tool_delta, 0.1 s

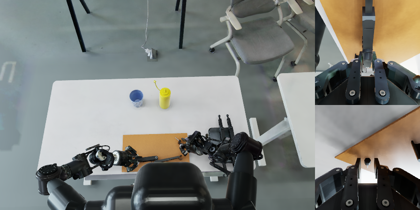R 128 1249 326, -49 77 40, -63 0 -78, 28. L -105 1236 225, 67 74 8, -13 0 99, 20. Camera 1272, -1 91 41, 100 1 0

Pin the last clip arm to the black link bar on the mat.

R499501507500500500472 L502499501500501500488
